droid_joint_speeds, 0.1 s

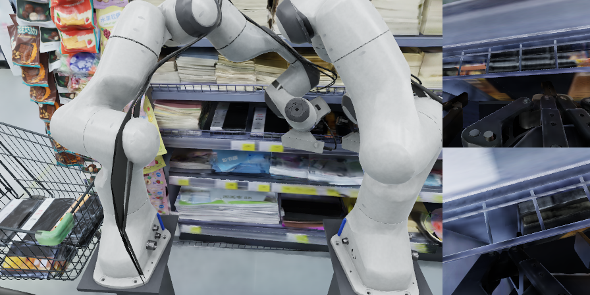R joints 50 41 -52 -144 163 128 -125, 544 -383 27, 83 4 -56, 12 96 25, 60. L joints -21 47 -30 -105 125 141 -130, 516 -221 38, 73 -25 -63, 32 95 -1, 0. Camera -525 -3 700, 80 9 -59, 8 -100 -5

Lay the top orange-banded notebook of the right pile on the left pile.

[0.00, -0.02, 0.00, -0.01, 0.00, 0.01, -0.01, 0.32, 0.00, 0.00, 0.00, 0.00, 0.00, 0.00, 0.00, 1.00]
